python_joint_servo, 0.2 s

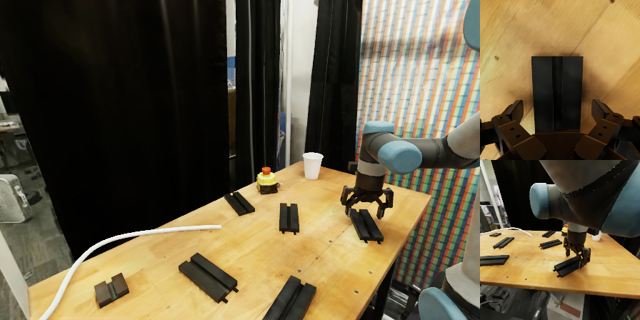R joints -221 -82 126 -134 -90 3, 422 -191 30, 1 0 -100, -70 -71 0, 85. Camera 101 493 477, 78 -52 -34, -57 -82 -4
arm.servo_j([-3.865, -1.434, 2.197, -2.339, -1.565, 0.059])
arm.gripper.move(0.085)

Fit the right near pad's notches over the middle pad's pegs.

arm.servo_j([-3.864, -1.423, 2.202, -2.349, -1.566, 0.060])
